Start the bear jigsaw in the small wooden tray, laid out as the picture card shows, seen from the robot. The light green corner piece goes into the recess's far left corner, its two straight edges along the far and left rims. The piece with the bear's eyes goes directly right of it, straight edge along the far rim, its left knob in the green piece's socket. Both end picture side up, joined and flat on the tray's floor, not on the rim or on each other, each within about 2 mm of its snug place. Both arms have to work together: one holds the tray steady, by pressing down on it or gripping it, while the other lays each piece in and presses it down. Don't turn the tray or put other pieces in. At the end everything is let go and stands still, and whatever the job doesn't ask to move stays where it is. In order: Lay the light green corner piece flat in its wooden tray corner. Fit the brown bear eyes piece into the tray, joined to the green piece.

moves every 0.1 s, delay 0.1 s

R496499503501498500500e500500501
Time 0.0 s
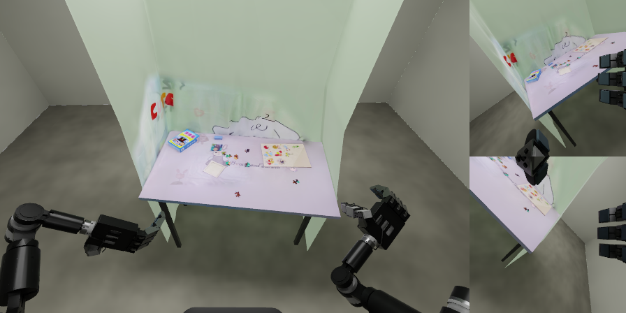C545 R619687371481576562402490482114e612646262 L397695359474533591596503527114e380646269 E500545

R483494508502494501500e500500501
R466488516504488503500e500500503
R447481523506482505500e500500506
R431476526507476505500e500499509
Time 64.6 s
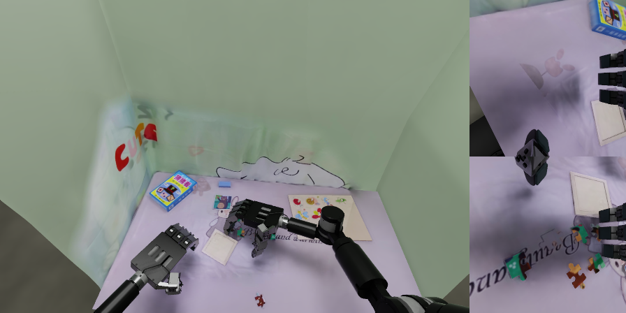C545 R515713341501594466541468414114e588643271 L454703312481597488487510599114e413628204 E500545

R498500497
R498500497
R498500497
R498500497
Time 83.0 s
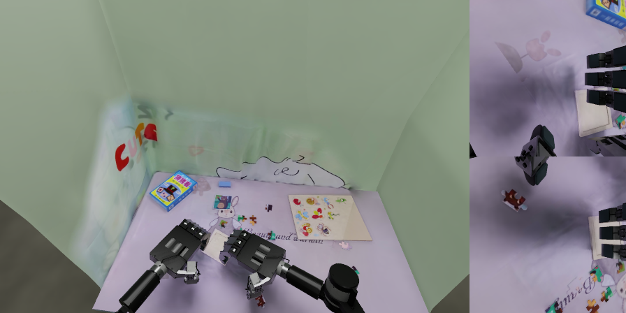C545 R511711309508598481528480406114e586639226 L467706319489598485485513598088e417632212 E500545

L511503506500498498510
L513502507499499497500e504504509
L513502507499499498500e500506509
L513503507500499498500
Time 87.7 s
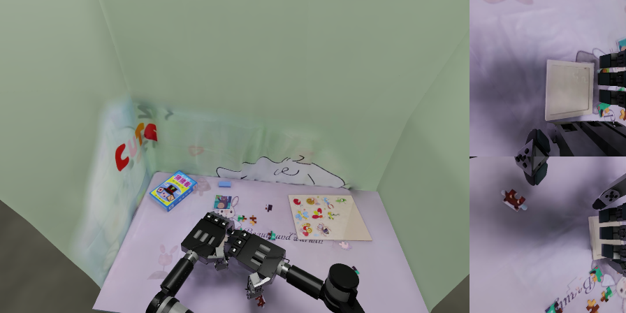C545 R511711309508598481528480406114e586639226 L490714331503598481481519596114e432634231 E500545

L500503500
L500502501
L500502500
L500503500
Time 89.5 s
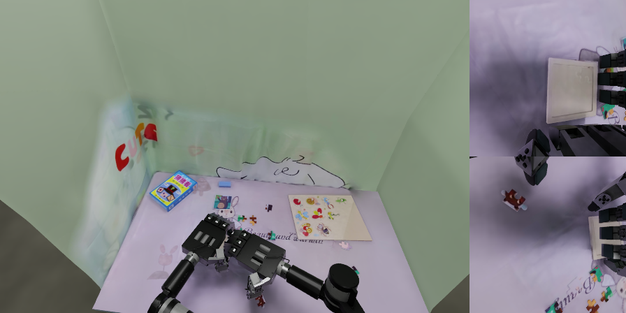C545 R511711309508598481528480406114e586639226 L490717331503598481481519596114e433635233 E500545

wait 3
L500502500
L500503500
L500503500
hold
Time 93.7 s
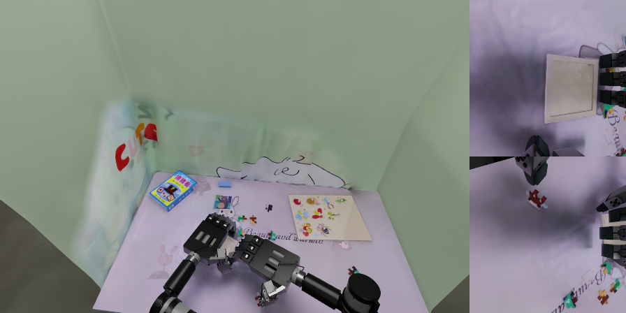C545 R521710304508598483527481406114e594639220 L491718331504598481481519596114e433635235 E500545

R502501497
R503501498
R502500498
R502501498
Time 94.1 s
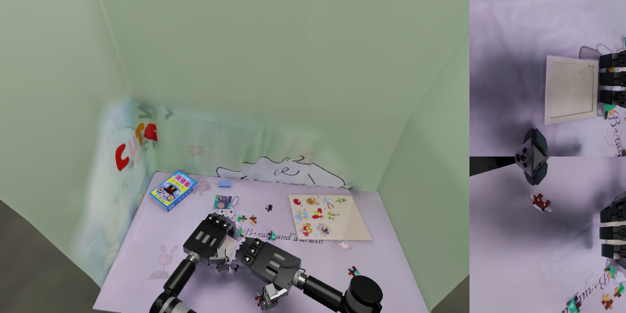C545 R522710302508598481528480406114e595638219 L491718332504598481481519596114e433635235 E500545

R502501498
R502500499
R503500499
R503501499
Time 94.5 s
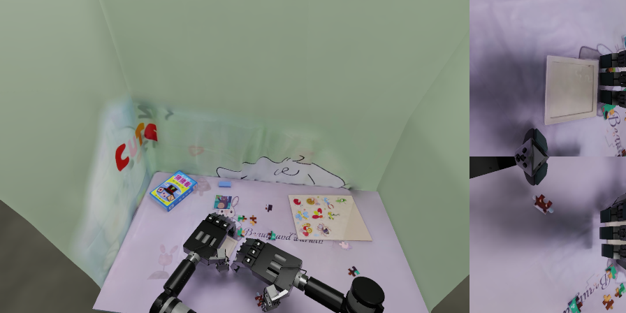C545 R522710301508598481528480406114e595638218 L491718332504598481481519596114e433635235 E500545

R502501498
R502500498
R502500499
hold
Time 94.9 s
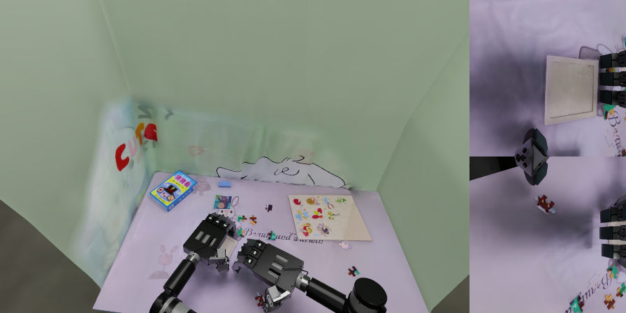C545 R523710300508598481528480406114e596638218 L491718332504598481481519596114e433635235 E500545

hold
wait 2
L500498500
L500497500
L500496500
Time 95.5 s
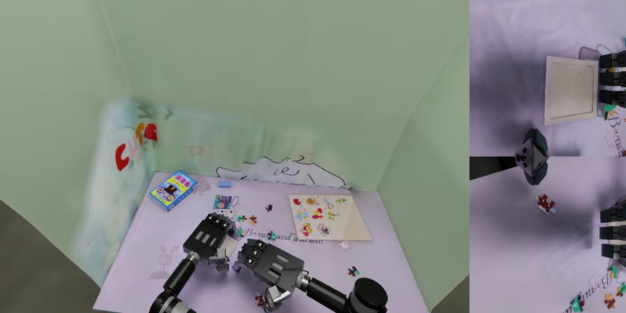C545 R524710300508598481528480406114e596638218 L491718332503598481481519596114e433635235 E500545

L500496499
L501497500
L502499502
L502500502
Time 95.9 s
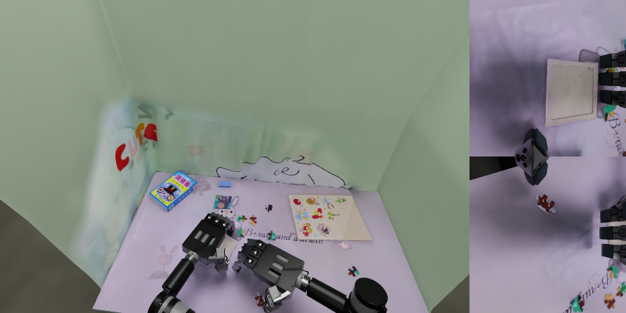C545 R524710300508598481528480406114e596638218 L490718332502598481480519596114e433635234 E500545

L501500502
L501500502
L502500502
L502500502
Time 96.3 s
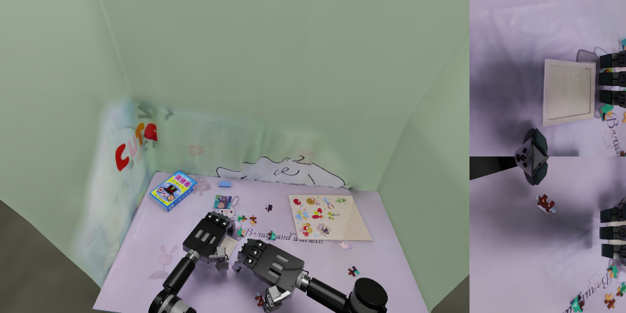C545 R524710300508598481528480406114e596638218 L490717333503598481480519596114e433635234 E500545

L501500502
hold
hold
hold
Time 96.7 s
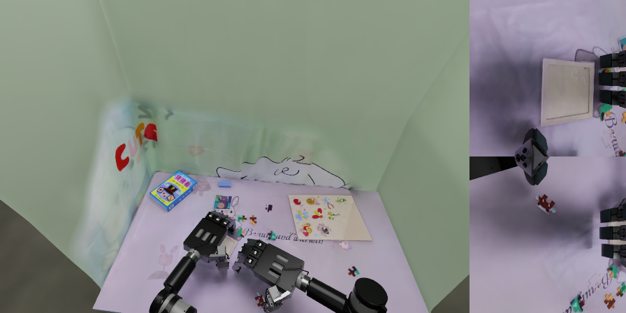C545 R524710300508598481528480406114e596638218 L491717333503598481481519596114e433635235 E500545

hold
L501500499
L502500499
L502500499
L502500498
L502501498
L501502499
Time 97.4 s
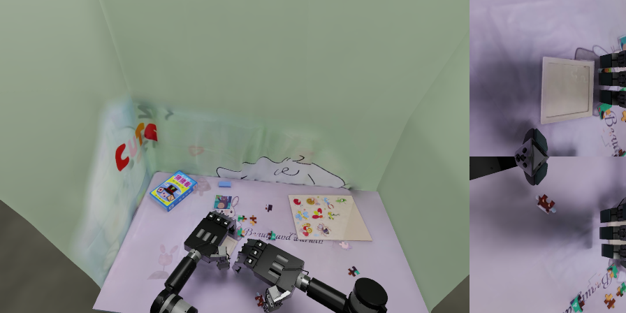C545 R524710300508598481528480406114e596638218 L491717333503598481481519596114e434635235 E500545

L501502500
L501502500
hold
hold
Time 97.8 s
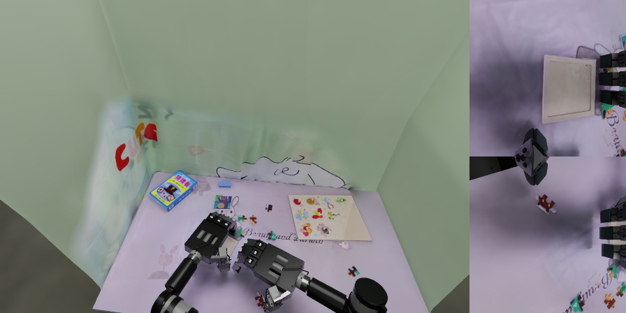C545 R524710300508598481528480406114e596638218 L492718332503598481481519596114e434635235 E500545

hold
hold
L499501501
L498501501
L497500501
L498500501
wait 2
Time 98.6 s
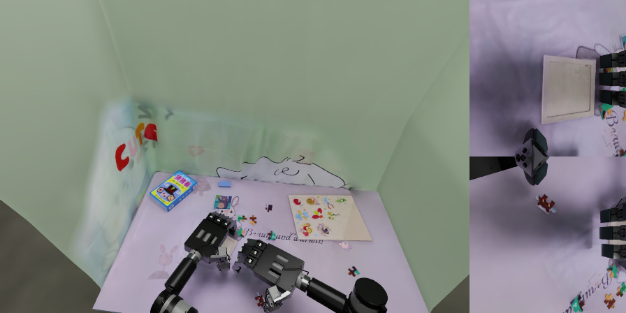C545 R524710300508598481528480406114e596638218 L492718333503598481481519596114e434635235 E500545

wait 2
L499501500
L498501501
L497501501
L497501501
hold
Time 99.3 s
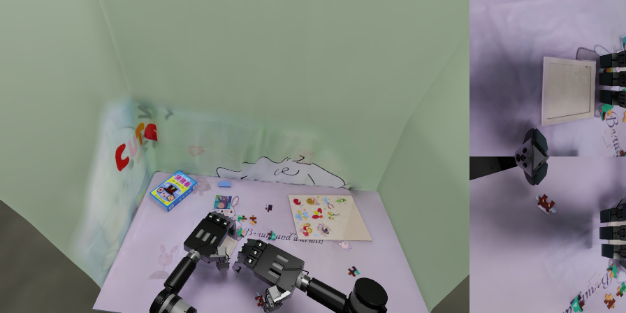C545 R524710300508598481528480406114e596638218 L491718333503598481481519596114e433635235 E500545

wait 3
L500501500
L500502500
L500503500
L499503500
L499503500
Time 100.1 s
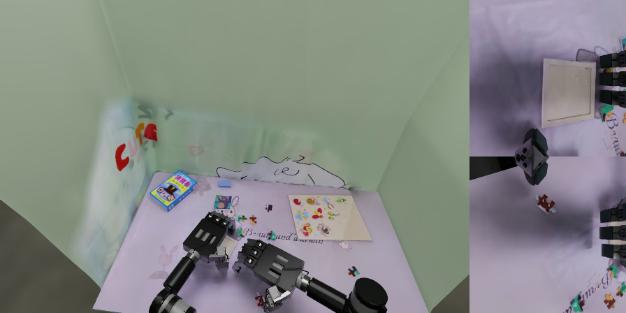C545 R524710300508598481528480406114e596638218 L490718333503598482481519596114e433635236 E500545

L499503500
hold
hold
hold
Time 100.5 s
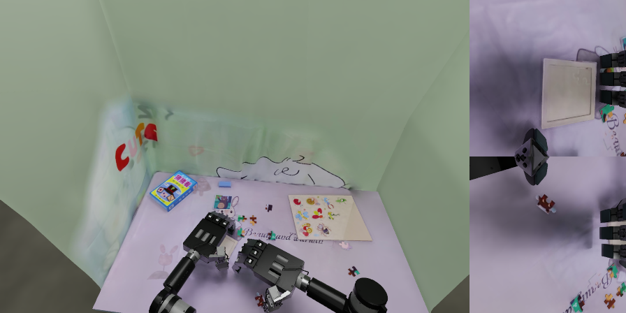C545 R524710300508598481528480406114e596638218 L490718333504598482481519596114e433636236 E500545

hold
L500501500
L500502500
L500503501
L500503501
L500503500499500500494
L500503501500500500494
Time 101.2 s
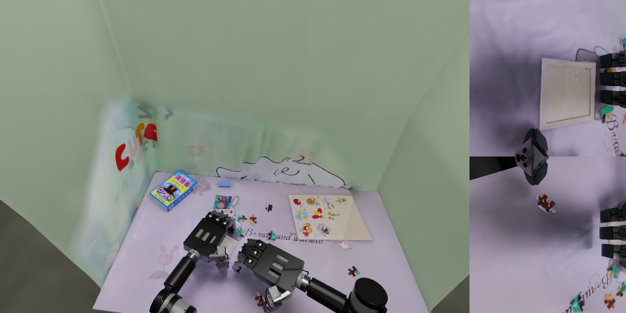C545 R524710300508598481528480406114e596638218 L491719334504598482481518596111e433636237 E500545

L500503501
L500500500500500500500 B500500500
L500500500500500500500
L498504498
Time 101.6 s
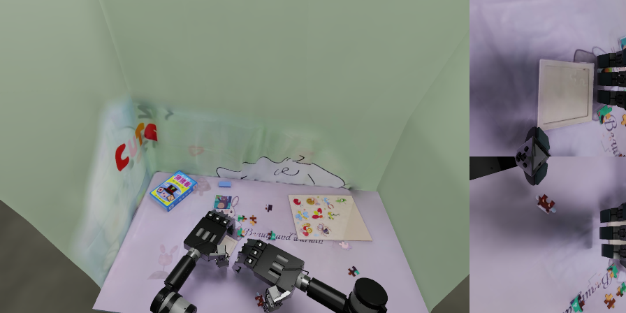C545 R524710300508598481528480406114e596638218 L491718335504598482481518596107e433636237 E500545

L500503499
hold
hold
hold
